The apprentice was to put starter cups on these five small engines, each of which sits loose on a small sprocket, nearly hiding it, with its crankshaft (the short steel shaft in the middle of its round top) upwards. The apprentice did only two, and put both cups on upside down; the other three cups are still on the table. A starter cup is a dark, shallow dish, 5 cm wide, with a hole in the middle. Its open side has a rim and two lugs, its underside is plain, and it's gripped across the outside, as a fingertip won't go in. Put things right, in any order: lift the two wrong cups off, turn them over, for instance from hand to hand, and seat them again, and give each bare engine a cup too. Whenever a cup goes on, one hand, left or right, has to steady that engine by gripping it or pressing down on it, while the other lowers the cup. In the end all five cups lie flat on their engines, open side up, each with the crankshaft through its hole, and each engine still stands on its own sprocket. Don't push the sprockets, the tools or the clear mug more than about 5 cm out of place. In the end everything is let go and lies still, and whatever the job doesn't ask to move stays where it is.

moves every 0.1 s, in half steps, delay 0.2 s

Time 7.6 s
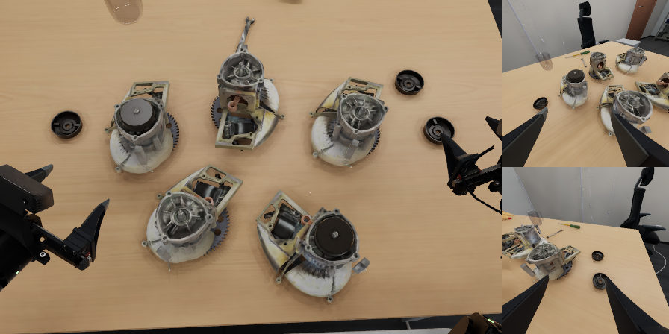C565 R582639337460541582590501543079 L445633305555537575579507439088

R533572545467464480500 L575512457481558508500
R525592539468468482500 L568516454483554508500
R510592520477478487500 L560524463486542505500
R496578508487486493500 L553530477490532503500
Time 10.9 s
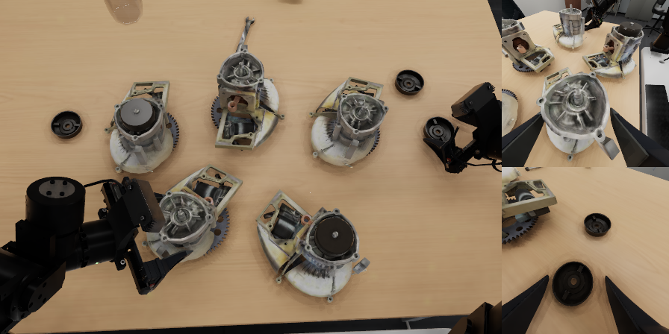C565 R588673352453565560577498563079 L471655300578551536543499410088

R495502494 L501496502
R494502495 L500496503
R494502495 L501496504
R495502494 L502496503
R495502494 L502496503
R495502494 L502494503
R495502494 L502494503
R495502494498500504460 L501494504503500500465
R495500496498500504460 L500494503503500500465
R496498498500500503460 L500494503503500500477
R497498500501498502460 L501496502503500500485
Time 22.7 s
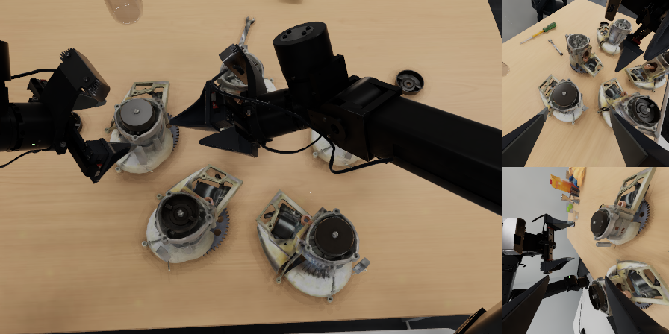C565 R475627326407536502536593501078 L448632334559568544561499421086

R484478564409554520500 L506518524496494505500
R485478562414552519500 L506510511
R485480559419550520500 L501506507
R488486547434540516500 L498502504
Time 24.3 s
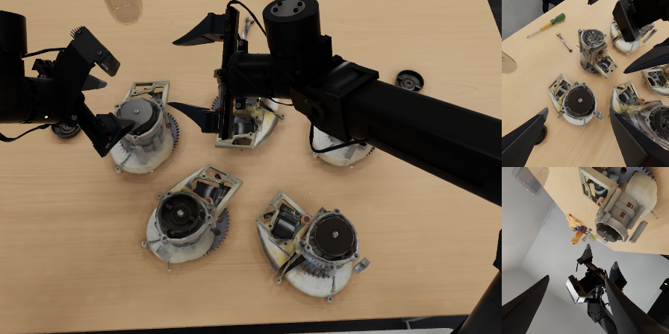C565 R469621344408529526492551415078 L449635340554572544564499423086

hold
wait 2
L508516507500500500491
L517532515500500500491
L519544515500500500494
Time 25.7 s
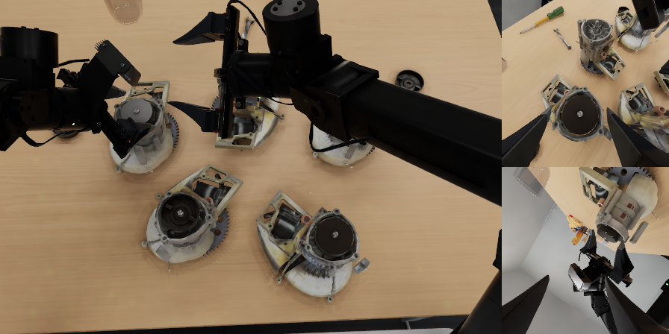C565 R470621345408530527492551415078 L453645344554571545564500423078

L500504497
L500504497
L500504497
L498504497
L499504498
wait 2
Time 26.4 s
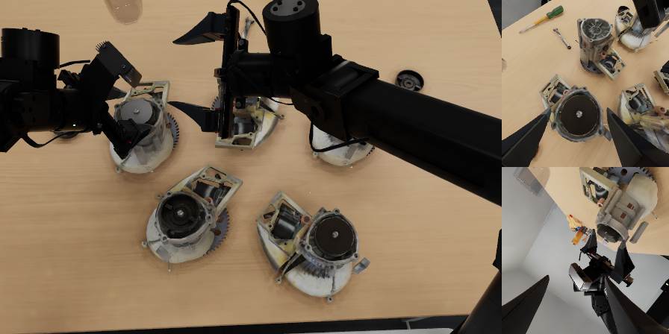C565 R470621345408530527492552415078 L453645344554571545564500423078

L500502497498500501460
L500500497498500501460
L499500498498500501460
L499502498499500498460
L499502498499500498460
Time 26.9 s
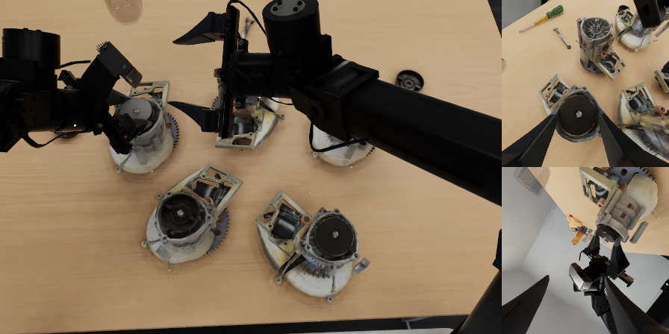C565 R470621345408530527492552415078 L453646344554572545564500423054

L500500497499500498460
L500476497
L500450497
L499418498500492480490
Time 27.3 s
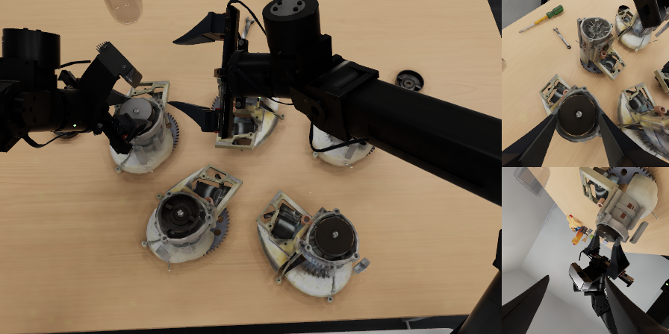C565 R470621345408530527492552415078 L453644343554572544564499423054

L499400498502484460490
L502418496502478440490
L504436499503476429490
L503452500502474428490
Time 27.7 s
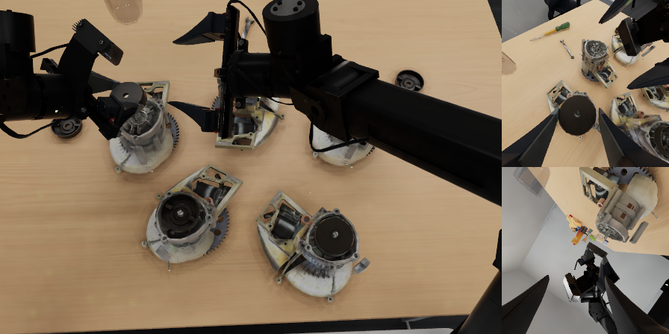C565 R470621345408530527492552415078 L452631344561561551570488430054

L502448503504476431490
R478500494 L502446503508478435490
R457500490 L501448504508478438490
R456500486 L500452503507480444490
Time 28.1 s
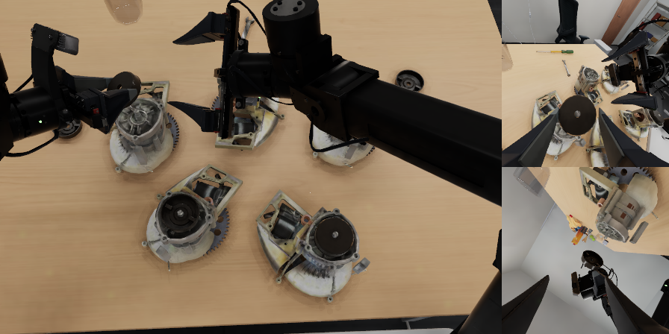C565 R469621345408530527492552415078 L452626343571533563570457443054

R470500491 L497452502508482448490
R486498498 L495456504507484457490
R494498499 L495460504507484464490
R497496500 L497470502506488475490
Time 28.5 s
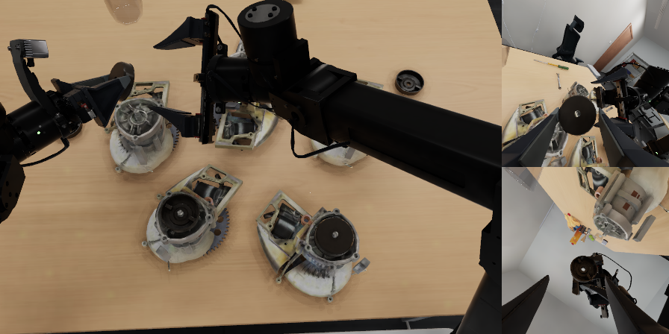C565 R462621343408530527492552415078 L451621343569510572560437451054

R497496500 L497478502504492482490
R497496500 L497484502504496492490
L497488502505498496490
L498492501
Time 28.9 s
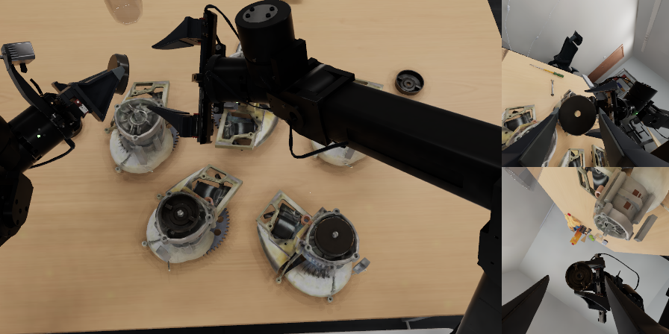C565 R462621343409530527492552415078 L451618343566501575554430453054

L498492501
L498492501
L498492501
L498492501
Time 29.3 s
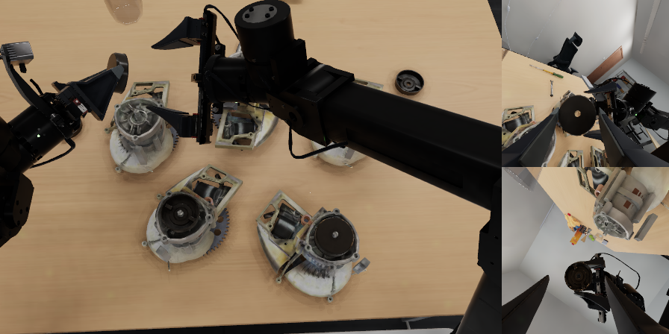C565 R462621343408530527492552415078 L451618343566500575553430453054

L498494501
L498496501
hold
hold
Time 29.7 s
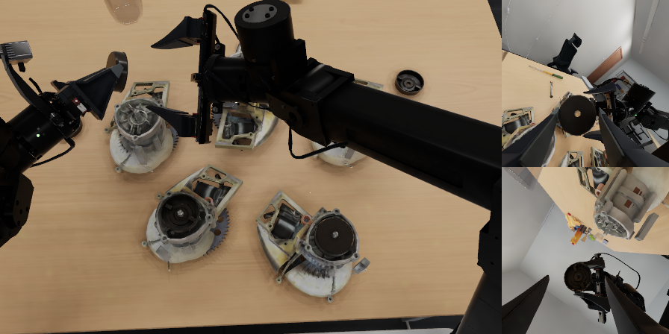C565 R462621343408530527492552415078 L451617343566499575554430452054

hold
R483496501
R467492503
R459492499
R462496499
R469496499
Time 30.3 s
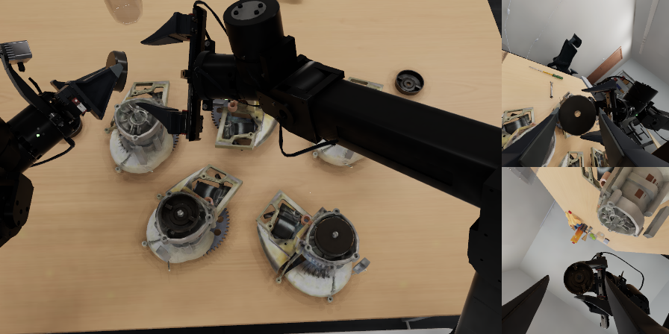C565 R457619343408529527492552415078 L451617343566499575554430452054

R476496498
R485498497
R492500496
hold
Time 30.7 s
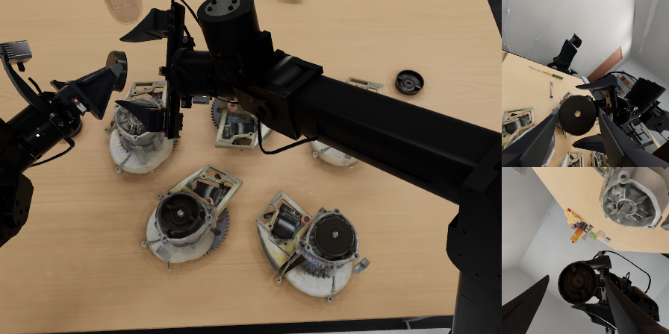C565 R451617343408529527492552415078 L451617343566499575554430452054

hold
hold
hold
hold
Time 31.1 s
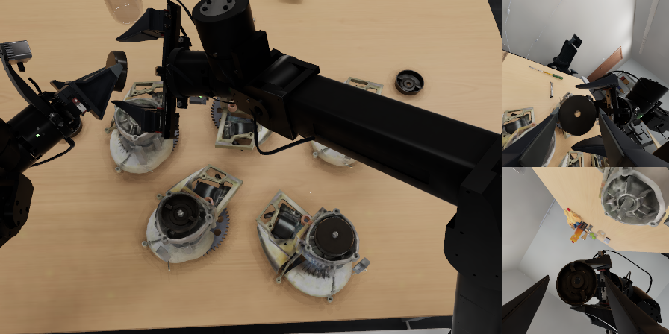C565 R451617343408529527492552415078 L451617343566499575554430452054

hold
hold
hold
R500500500500502500460
R500498500500502500460
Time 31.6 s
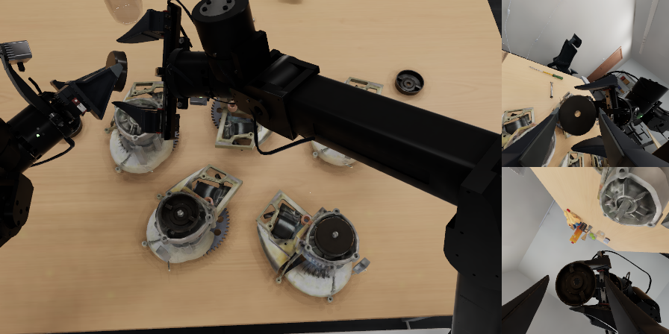C565 R451618343409530527492552415071 L451617343566499575554431452054

R500498500500500500460
R500498500500500500460
R500498500500500500460
R500498500500500500460
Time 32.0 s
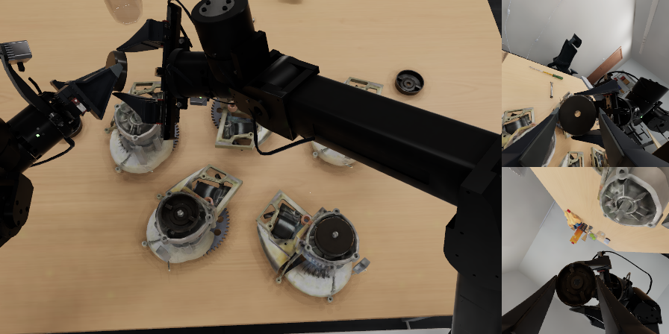C565 R451618343409530527491552415054 L451617343566499575554430452054

L500500500500500500534
R500500500 L500500500500500500534
L480496488500500503529
L463494475500500503510
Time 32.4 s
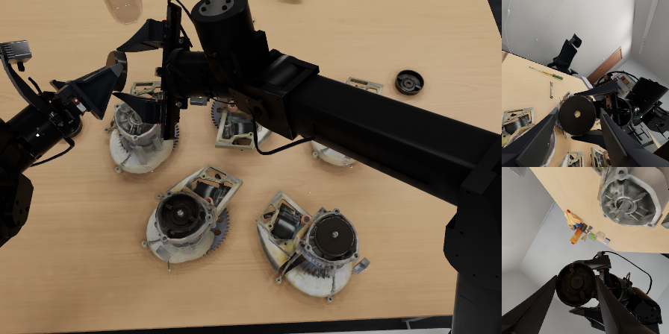C565 R451618343409531527492551415054 L450616343565498576554431452081

R514504502510494500490 L467520465502500526500
R529514505519490498490 L481550462504502550500
R532514503545476493490 L497576470506502569500
R526500500567464491490 L507588477507502578500
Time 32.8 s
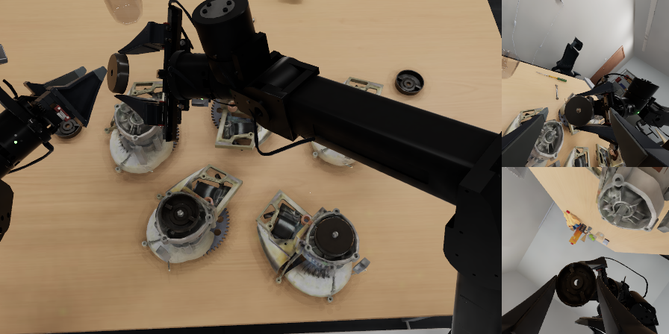C565 R454623343409532525497556417054 L444618338563507577567446449086

R520494497584454490490 L509586483509500577500
R520500490589450487490 L506578485511498573500
R522508493592450484490 L509572495509500557500
R521516494591450483490 L514572505504500545500
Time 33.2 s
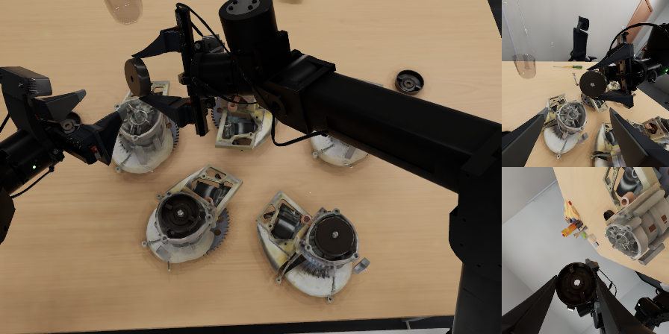C565 R458623344406529517516583447054 L446629336556526578583481447086

R522516493591450483490 L512554509502500526500
R523516490591450483490 L507534509501500512500
R523518490589450484490 L503516508
R522518493589450484490 L503510500
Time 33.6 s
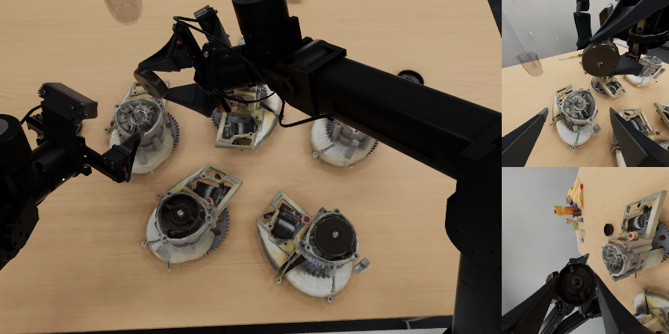C565 R463626344406535504535593512054 L448639337550535579585500447086

R524520492588450482490 L502508496
R524520492588448482490 L502508496
R525518490588448482490 L502508496
R527520492588448482490 L502508496
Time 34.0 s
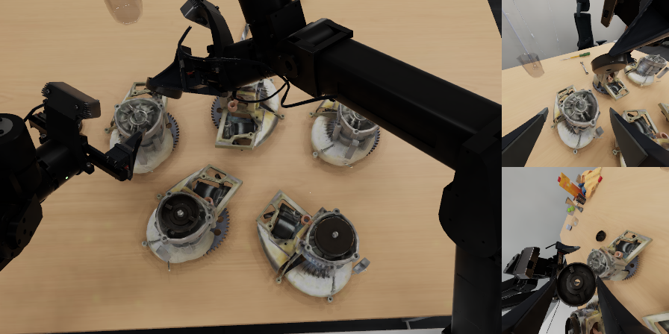C565 R466629344410543498534572560054 L448639338550534580585500447086

R525520496583452483490 L504508495
R523520497579456484490 L502508496
R519516498563464486490 L502508496
R516510498553470489490 L502508496
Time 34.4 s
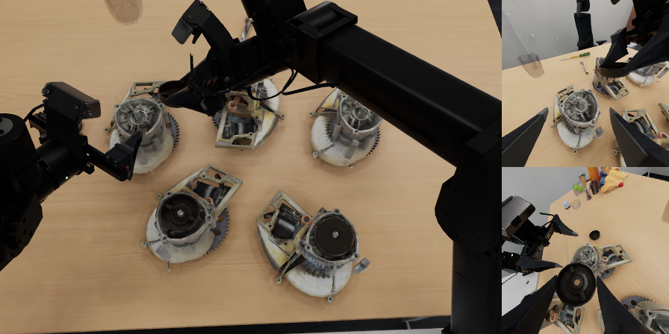C565 R470632343416554497516529594054 L448639338550534580585500447086

R511502494536478495490 L502508496
R508498494526484498490 L502508496
R505494494513490500490 L502508496
R502492493506494501490 L502508496
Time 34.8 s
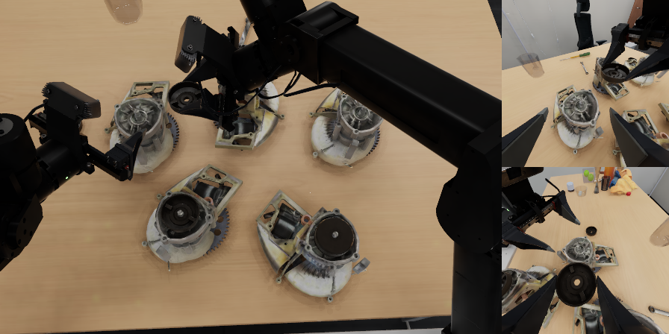C565 R472635344419559500503504600054 L448639338550534580585500447086

R501492494 L502508496
R501492494 L502506496
R501490494 L503504498
R501490494
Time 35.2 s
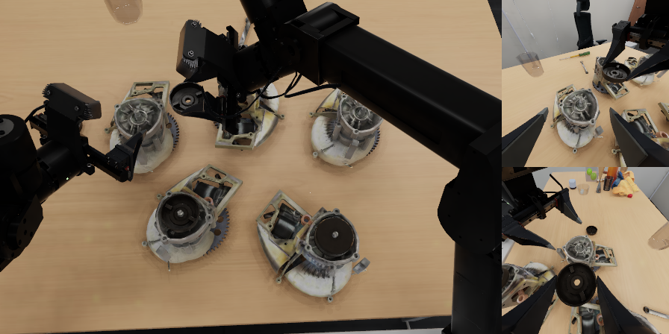C565 R473635343420560500501502600054 L448640337550535579585500447086

R501490494
R501490494
R501490494
R499492496
R499494496
R499496496
R499496496
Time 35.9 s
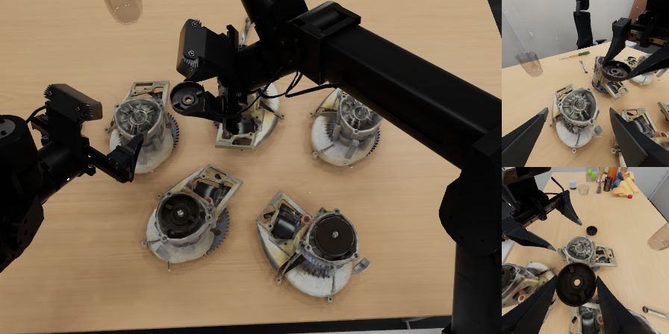C565 R473634343420559500501501600054 L448640337550535579584500446086

R499496496
R499496496
R499496496
R499496496
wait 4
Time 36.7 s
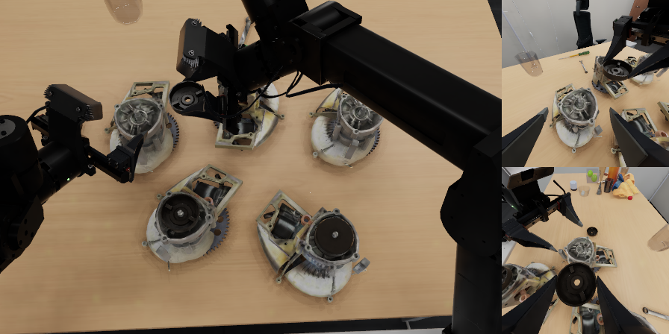C565 R473634343419559500501501600054 L448640337550535579584500446086

hold
L506520511
L512542521
L511548524
L507538525506498501500
L503528520506496501500
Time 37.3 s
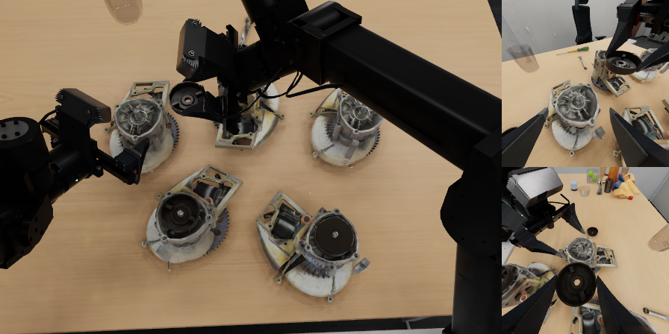C565 R473634343419559499500502600054 L450649340551538577584498446086

L504522515506498501500
L500512510506498501500
L499506506
L498500504
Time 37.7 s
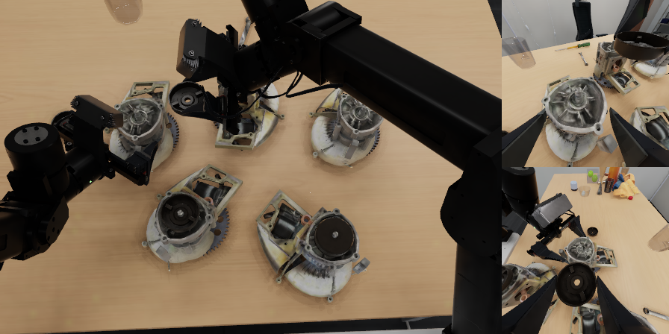C565 R473634343419559499500502600054 L451654341551537578584499446086

L498496504
L498494504
L498496504
L498496504
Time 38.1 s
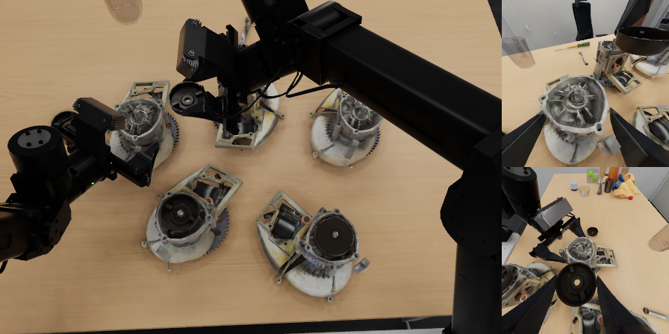C565 R473634343419559499500502600054 L451655342550537578584499446086

L498494504
L498494504
L498496504
L498496504
L498494504
L498494504
L498494504
L498494504
L498494504503498500466
L498494504503498500466
L498494501503500500478
L497496502502500499485
L500496503502500499485
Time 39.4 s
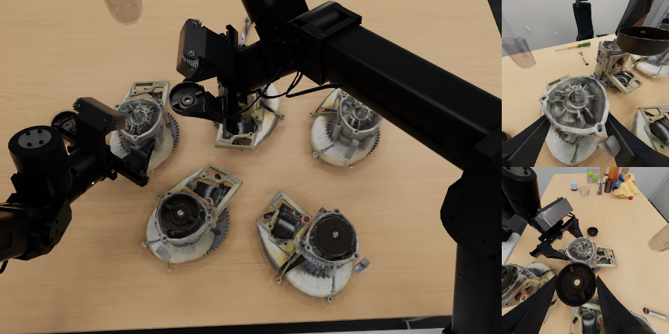C565 R473634343419559499500502600054 L451655342550537579584499446068

L500494503502500499485
L500494503
L500496503
L500496503
L500494503
L500494503
L498496501
L498496501
L500496503
L500496503
R481504502 L500498500
R460506501 L500500500500500500490
R430512501
R412522505
R421520509
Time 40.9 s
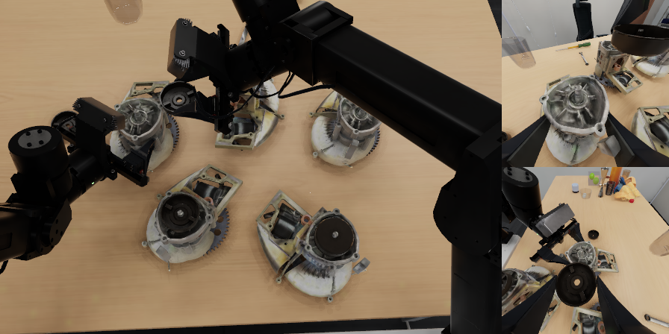C565 R466634342419558498499501600054 L451655342550537579584500446068

R436516509
R460512511
R473512508
R486512508
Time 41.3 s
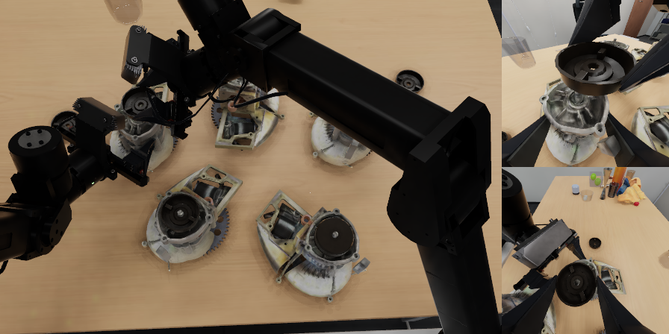C565 R453636342419558498498501600054 L451655342550537579584500446068

R495510506
R501508507
R501508507
R501508507
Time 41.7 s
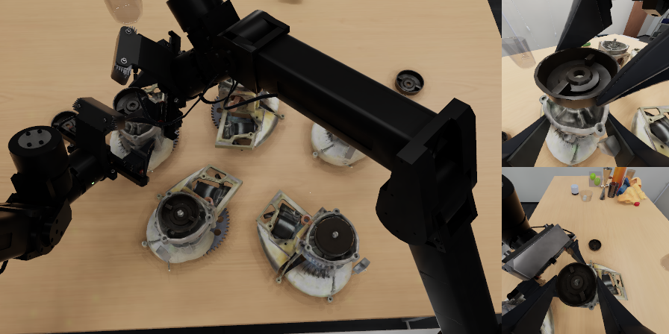C565 R452636342419558498499501600054 L451655342550537579584500446068

R501508507
R501508507
R499506506
R498504504
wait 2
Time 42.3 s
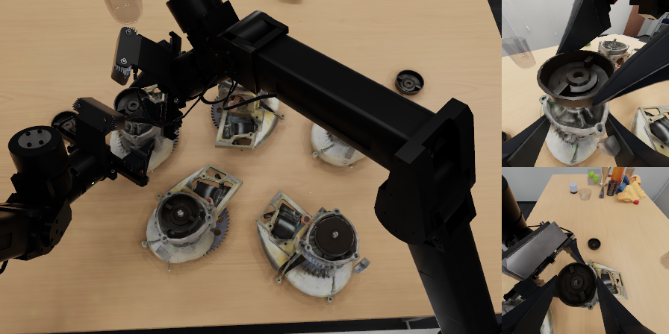C565 R452637342419559499500501600054 L451655342550537579584500446068

hold
R498506501
R498512501
R498518501
R498522501
R498520501
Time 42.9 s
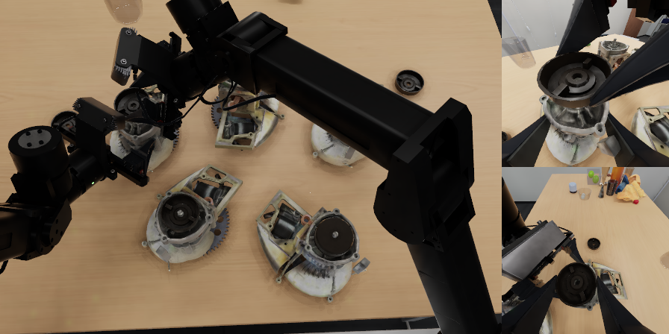C565 R451639343419559499500501600054 L451655342550537579584499446068

R498518501
R500516503
R500518503
R500516503
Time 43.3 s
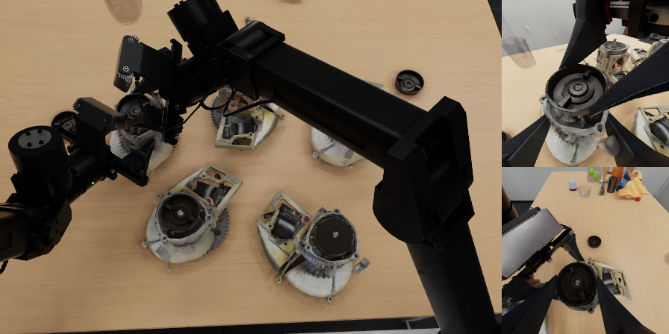C565 R451642342419559499500502600054 L451655342550537579584499446068

R500510500
hold
hold
hold
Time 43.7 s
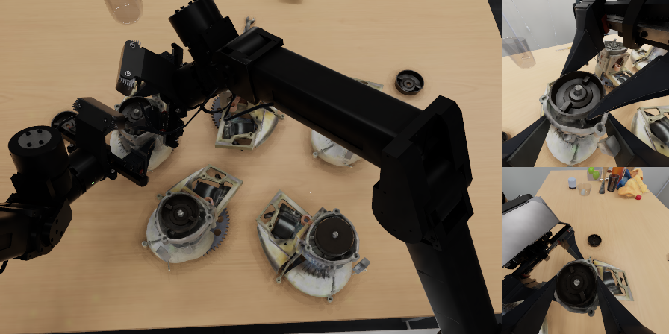C565 R451644343419559499500501600054 L451655342550537579584499446068

hold
R503502500500500500517
R503500500499500498517
R502500499499500498515
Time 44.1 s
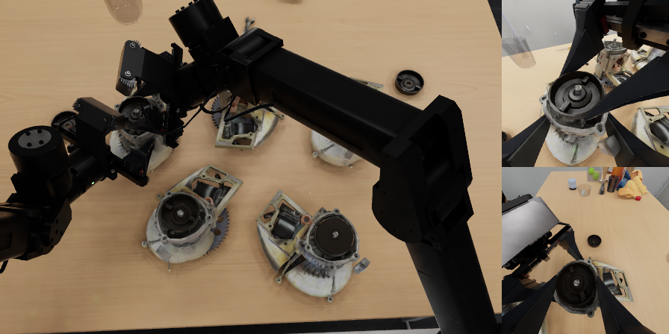C565 R451644343419559499500501600054 L451655342550537579584499446068

hold
hold
hold
R517484502500500500518 L500500500500500500520
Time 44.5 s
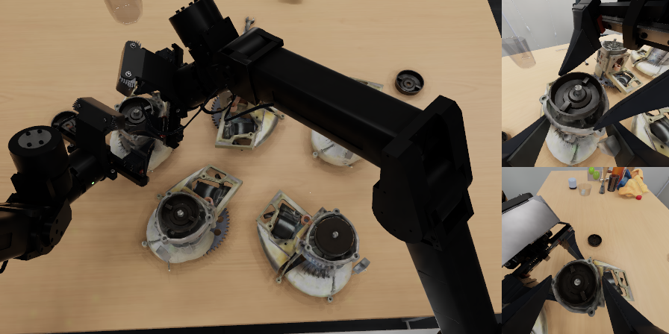C565 R451644342419559499500502600069 L451655342550537579584499446068

R534466501500500500518 L500500500500500500520
R573450512501500504511 L494482492500500500515
R597440521502500509500 L490464487
R618460540501500514500 L475442481498502501500
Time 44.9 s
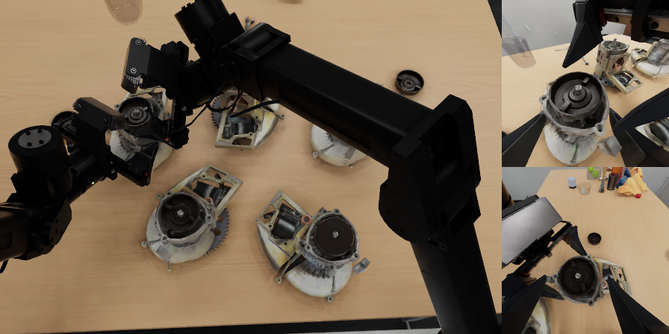C565 R457640343419559499501502600087 L451654341550537579585499447086

R622478549502500519500 L464436477494504502500
R621496555502500522500 L436452489489506509500
R618496557503500523500 L413478502481510512500
R610494554503498523500 L397506517477512516500
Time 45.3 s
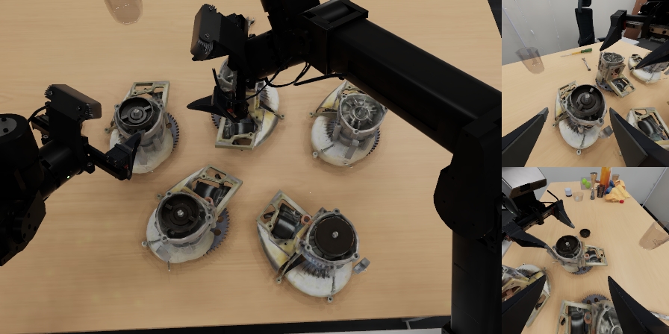C565 R481636354414551503505503600087 L443641340549538578585500447086

R604494549503498523500 L394520524477516516500
R568514536502498519500 L395538528477518516500
R538528526499498516500 L398546529478518514500
R503526510500496510500 L424566523480516513500
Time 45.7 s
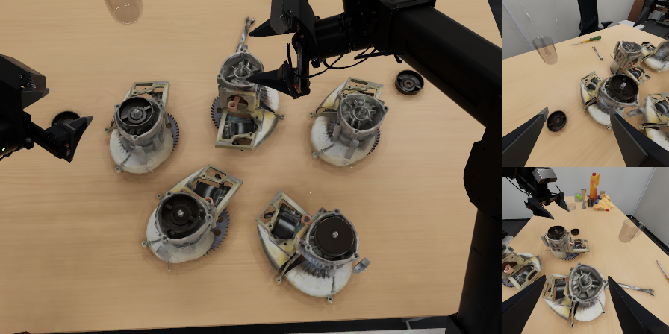C565 R501635365408540506507502600087 L421643346548554569582500443086

R491520502501496507500 L446580519483516511500
R490510497 L479578512491512507500
R492504496 L495568506496508505500
R496502495 L504546505
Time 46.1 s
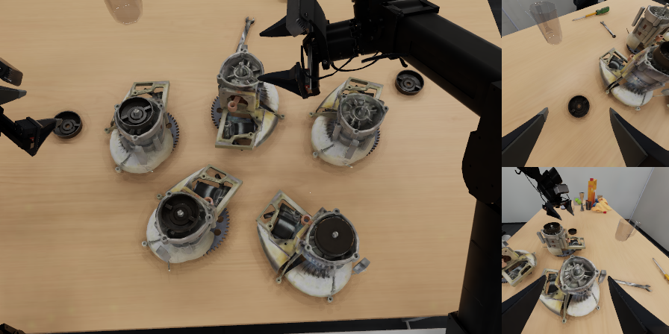C565 R501639366407536506506501600087 L409657351549565558578498437086

R496502495 L504532505
R498504494 L501516502
R498502494 L503506500
R498502497 L503502498
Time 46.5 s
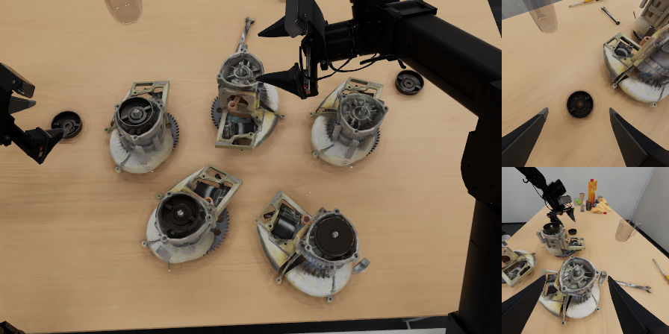C565 R501639366407536506506501600087 L409663352549565558577499436086

R498502497 L503504498
R498500497 L500504497
R498500497 L500502497
R498502497 L502502496
R498500497 L500502497
R498502497 L500502497
R498500497 L500502497
R498500497 L502502496
R499500496 L502502499
R499502496 L502502499
R485514497498500501500 L506518505499500498491
R471528495500504500500 L513534513499500498491
R469536496 L515542516498500501494
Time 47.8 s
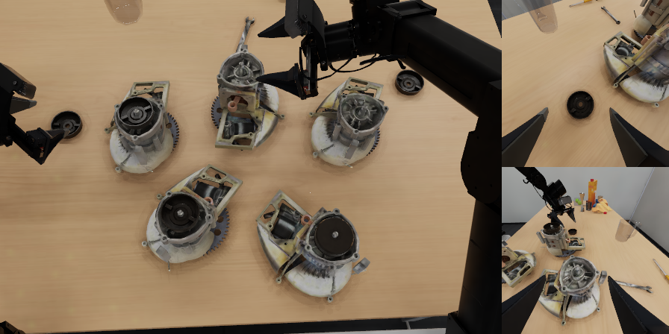C565 R501640366407535506506501600087 L409664352549565558576500436083

R474534500 L513538513
R485526504 L507532509
R490528503 L505528506
R493520501 L502518503
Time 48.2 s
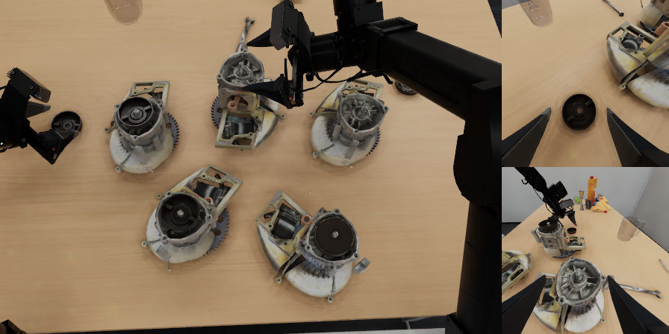C565 R496645366407536507508500600087 L411671354549566557576500435078

R497516500 L501512502
R499512498 L502506499
R500508500 L502506499
R500508500
